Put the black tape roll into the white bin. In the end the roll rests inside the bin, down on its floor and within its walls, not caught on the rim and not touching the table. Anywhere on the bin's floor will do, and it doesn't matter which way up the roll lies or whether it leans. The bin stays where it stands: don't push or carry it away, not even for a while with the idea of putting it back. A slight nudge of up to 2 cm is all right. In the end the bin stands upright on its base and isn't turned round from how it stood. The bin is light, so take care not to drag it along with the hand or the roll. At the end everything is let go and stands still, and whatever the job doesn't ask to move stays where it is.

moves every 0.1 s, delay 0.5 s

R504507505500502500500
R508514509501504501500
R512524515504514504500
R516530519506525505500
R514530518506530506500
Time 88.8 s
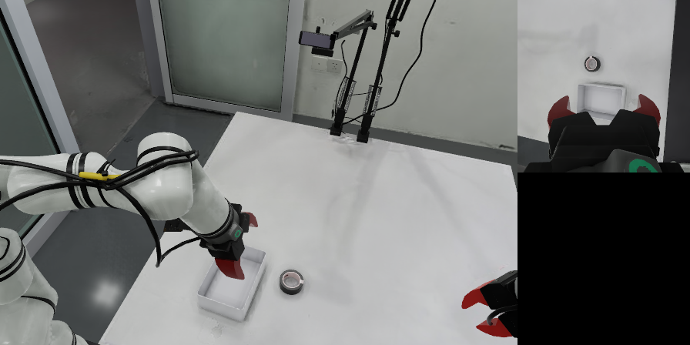C544 R495629343536591523525467591076

R512527516507533507500
R511524514508533507500
R511520513507533506500
R511518513507534505500
R510519513508534505500
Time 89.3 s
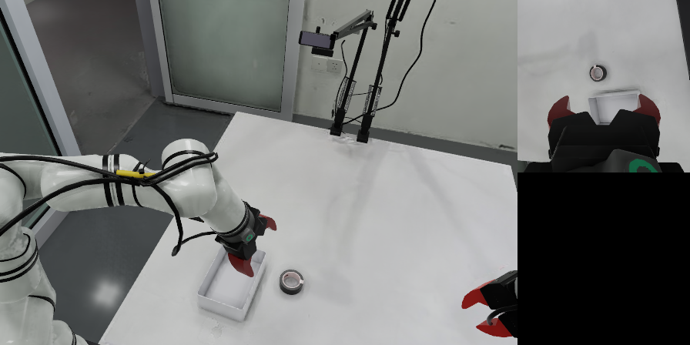C544 R501639349538591519551462577076

R510518511508533506500
R510518511507533506500
R510518511507534506500
R509519511508534506500
R509519511508534506500
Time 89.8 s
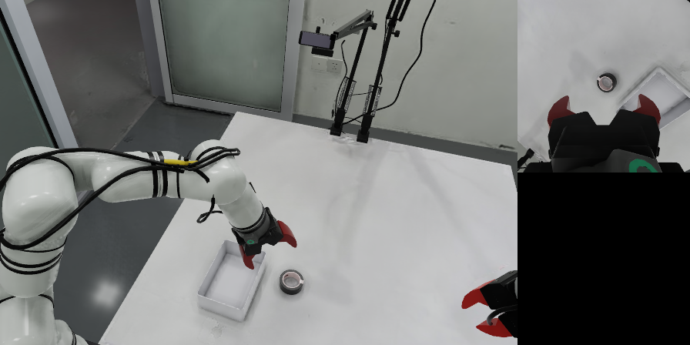C544 R507650356536593508590463521076

R509520512507534506500
R510521512508534506500
R510523513508533506500
R512526513507534506500
R512530514507534506500
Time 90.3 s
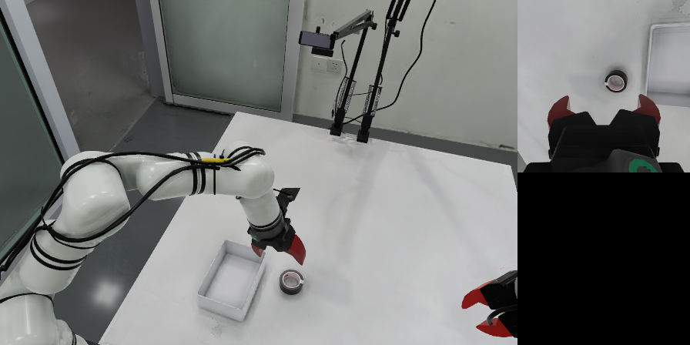C544 R512660362528596501586476455076

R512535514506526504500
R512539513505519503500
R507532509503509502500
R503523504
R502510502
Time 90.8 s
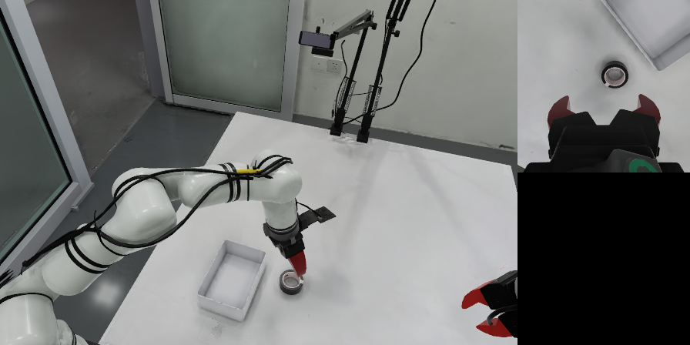C544 R517672368517599501540494408076

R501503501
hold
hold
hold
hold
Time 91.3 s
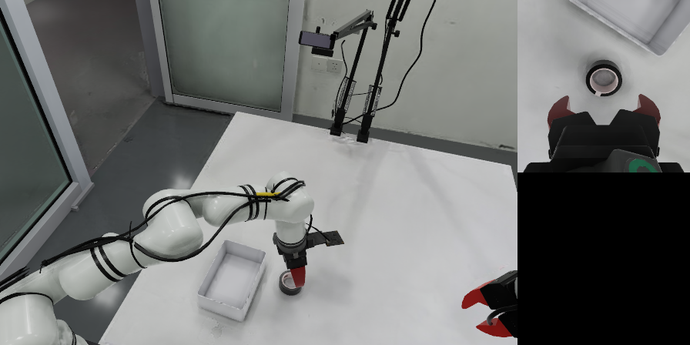C544 R521687373513599503518500402076

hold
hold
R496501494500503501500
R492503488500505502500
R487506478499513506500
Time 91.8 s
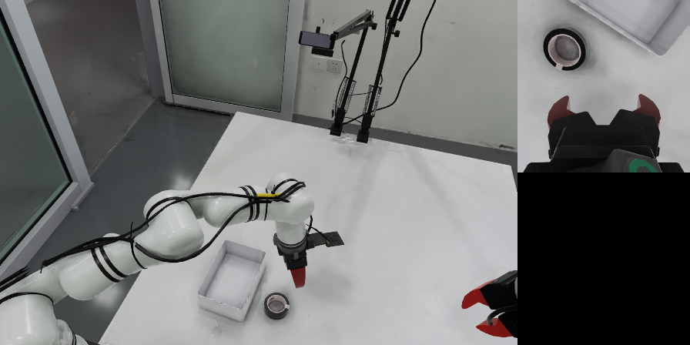C544 R521687373514599503518500402076

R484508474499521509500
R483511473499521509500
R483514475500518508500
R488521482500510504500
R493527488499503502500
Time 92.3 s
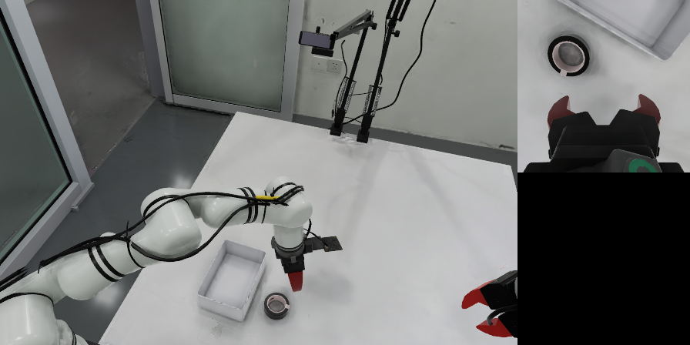C544 R519688370512599502512501401076

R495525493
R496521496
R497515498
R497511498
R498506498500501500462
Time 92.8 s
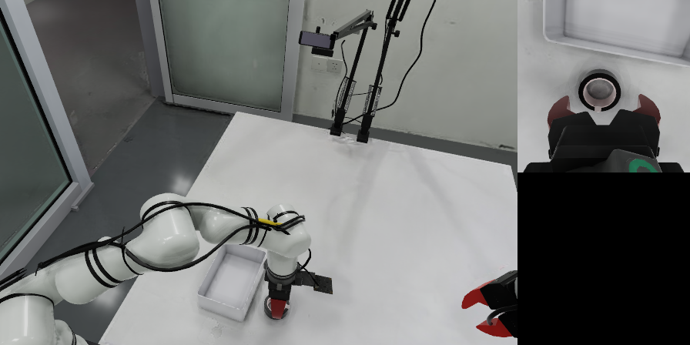C544 R513696359501600501483501401076

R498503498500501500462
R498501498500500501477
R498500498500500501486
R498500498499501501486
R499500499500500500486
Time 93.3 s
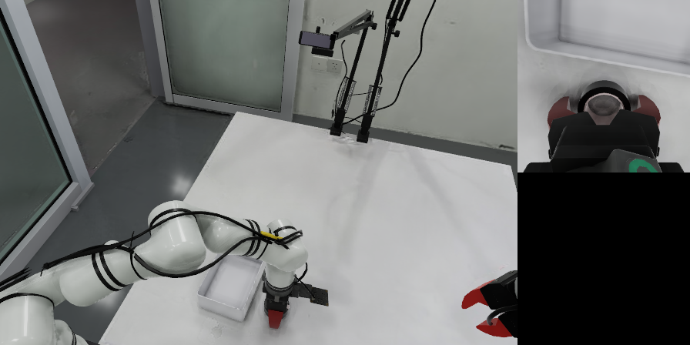C544 R512704358501600500483500401069

hold
hold
hold
hold
R500492500
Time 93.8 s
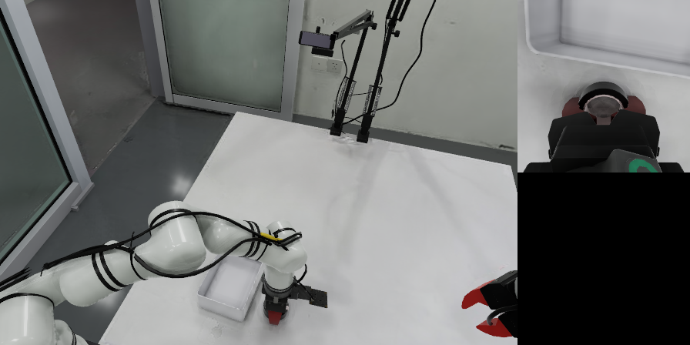C544 R512704358500600500482500402053

R500484500
R498470501
R496459502
R489459509
R481464514
R469476519
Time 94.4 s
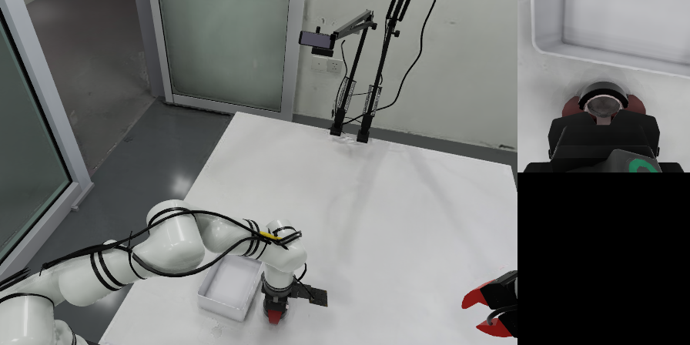C544 R512702358500600500483500401053

R462485523
R460497524
R463506523
R476511514
R489513507
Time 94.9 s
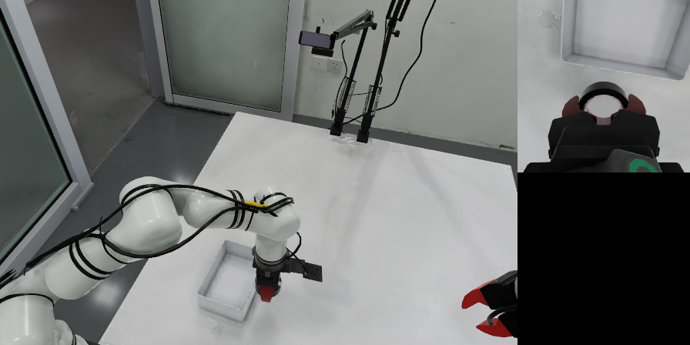C544 R505684362500600500482500402054

R496509503
R497503501
hold
hold
hold
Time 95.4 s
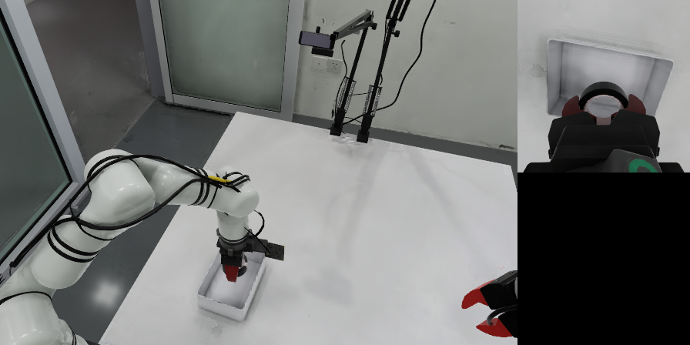C544 R489685372501600501483501402054

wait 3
R500508500
R500515500
R499526499
R499533499
R498529499
R499521499
R500514500
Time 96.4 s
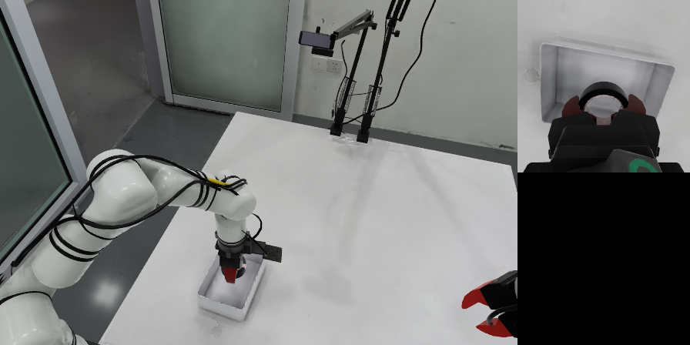C544 R488688372501600501483501401054

R499510499
R500505500
R500503499
R500501500
hold
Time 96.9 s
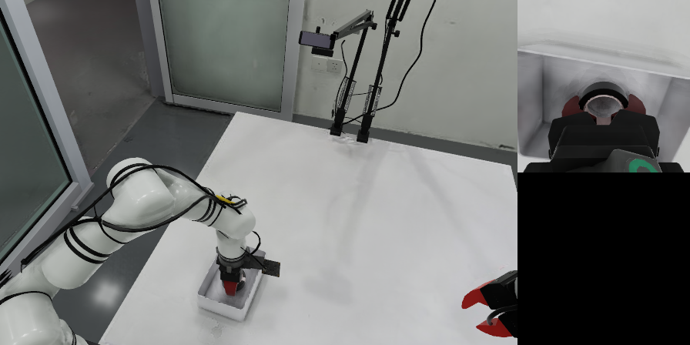C544 R488701372501600501483501402054

hold
R500500500500500500516
R500500500500500500516
R500500500500500500511
hold
hold
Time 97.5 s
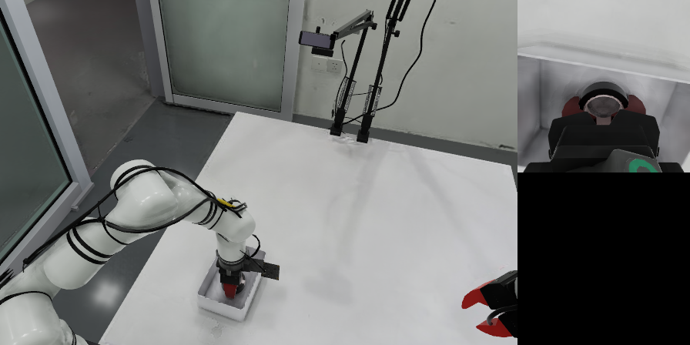C544 R488703372500600500483501402054

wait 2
R500491500
R500481500
R501461501500500500508
R502446501500500500508
R504441502501500498505
R503443501
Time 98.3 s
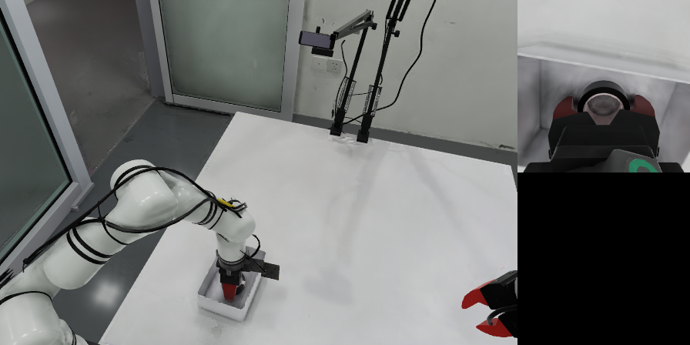C544 R488702372500600500483500402068

R503458502
R503473502
R501487500
R501495501
hold
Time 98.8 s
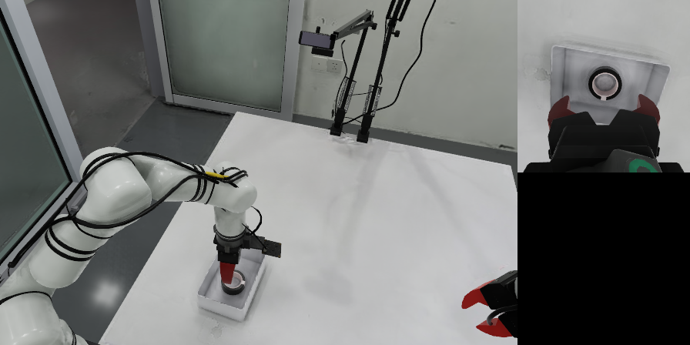C544 R487680372499600499483499401075

hold
hold
hold
hold
hold
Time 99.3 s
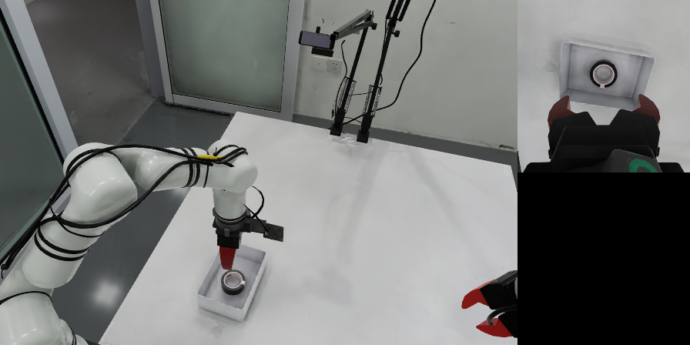C544 R488670372500600500483500402075

hold
hold
hold
hold
hold
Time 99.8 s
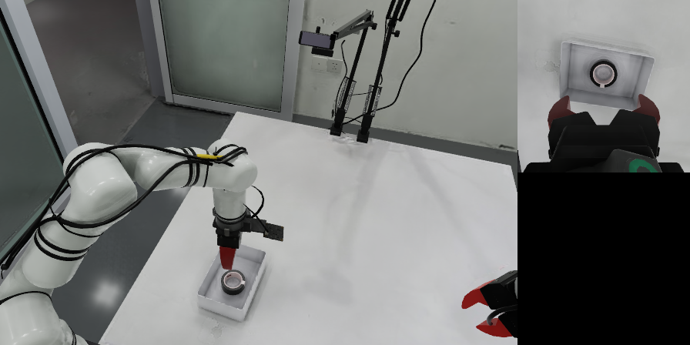C544 R488670372500600500483500402075

hold
hold
hold
hold
hold
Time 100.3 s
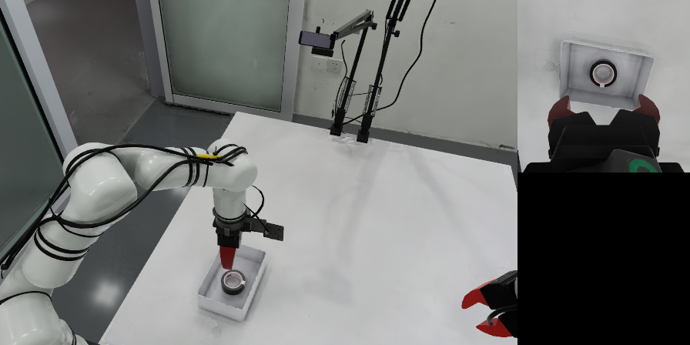C544 R488670372500600500483500401075

done
